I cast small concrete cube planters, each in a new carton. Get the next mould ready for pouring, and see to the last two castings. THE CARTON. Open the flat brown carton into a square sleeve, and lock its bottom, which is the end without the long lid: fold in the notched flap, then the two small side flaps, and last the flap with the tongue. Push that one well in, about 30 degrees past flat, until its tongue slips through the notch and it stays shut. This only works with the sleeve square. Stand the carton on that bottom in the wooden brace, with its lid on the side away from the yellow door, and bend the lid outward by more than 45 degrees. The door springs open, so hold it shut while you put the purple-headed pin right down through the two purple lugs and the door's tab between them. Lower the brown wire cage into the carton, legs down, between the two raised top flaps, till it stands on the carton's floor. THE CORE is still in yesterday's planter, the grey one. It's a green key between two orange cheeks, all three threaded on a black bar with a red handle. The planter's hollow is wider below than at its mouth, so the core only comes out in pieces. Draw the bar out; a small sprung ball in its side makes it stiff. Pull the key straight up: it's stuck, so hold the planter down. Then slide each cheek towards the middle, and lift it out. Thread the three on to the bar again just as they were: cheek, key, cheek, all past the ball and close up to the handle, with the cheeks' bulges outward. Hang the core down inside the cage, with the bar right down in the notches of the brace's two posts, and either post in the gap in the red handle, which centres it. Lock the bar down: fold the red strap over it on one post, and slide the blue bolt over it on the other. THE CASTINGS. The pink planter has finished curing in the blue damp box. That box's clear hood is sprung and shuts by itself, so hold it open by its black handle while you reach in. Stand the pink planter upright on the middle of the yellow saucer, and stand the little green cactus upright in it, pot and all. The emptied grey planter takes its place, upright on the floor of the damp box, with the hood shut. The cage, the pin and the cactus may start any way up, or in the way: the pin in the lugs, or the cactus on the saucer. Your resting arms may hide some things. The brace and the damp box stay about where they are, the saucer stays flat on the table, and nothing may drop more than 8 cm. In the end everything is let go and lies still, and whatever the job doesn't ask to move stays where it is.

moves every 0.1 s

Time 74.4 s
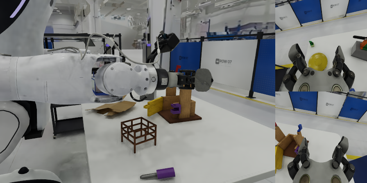C514 R546529381592510539540484410103e414510322 L490523532597509523521518404103e353508491

R483495512495496511500 L497497481498503509500
R466491524489492522500 L494493462495506518500
R457479531488489523500 L492487451494508520500
R457479531489489523500 L491488451495508521500
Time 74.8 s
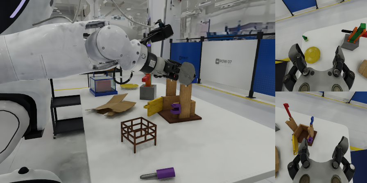C514 R532528389579544544554487417103e416508318 L488523518592535515510515402103e351506493

R458479531489489523500 L492488451495508521500
R459479532488489523500 L494485452495507520500
R460478532488489523500 L495483453495507520500
R460478532489489523500 L496482453495508519500
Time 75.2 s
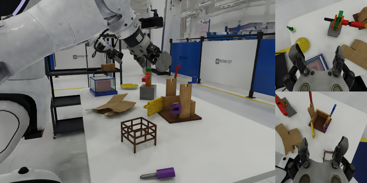C514 R512523400549576542569496427103e431508320 L483521499576565502496508400103e359507498

R478484521494493512500e548488503 L498481453495508519500
R496491510499497502500e525484487 L498481453495508519500
L503483472497505509500e537489527
L505489496
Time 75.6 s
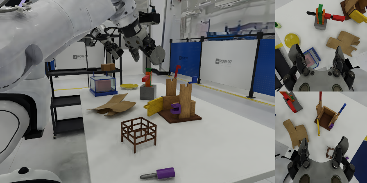C514 R509519403542580542572498431103e442505319 L482517484561579492487500401103e375506506

L502498502
hold
hold
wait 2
R489515511499495507500 L493514486490493501483
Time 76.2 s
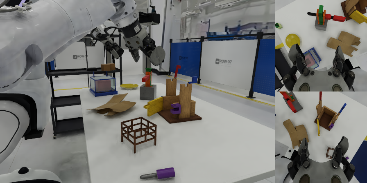C514 R508520404540581542573500431103e443504320 L482517484562578492490498401100e375506505

R478530522497489515500 L485528472480485503483
R474537527496487518500e522495509 L479538463476483505471e471509478
R475536527496487518500e525492508 L480538463475483505480e468505479
R476537525496487517495 L478538464477484505471
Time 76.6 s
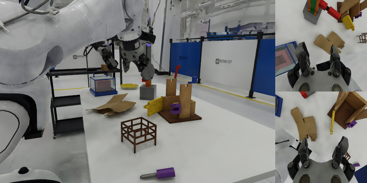C514 R498532413515589544581515443103e450503323 L477528473562577483511470405071e366509498

R475538526496487518495 L478539463476483505481
R474538526496488518495e521497522 L477539462474483505471
R475537526496487518500e523495524 L477539463474482506480e464499449
R475537526496487517500 L477539463475482506471e466494447
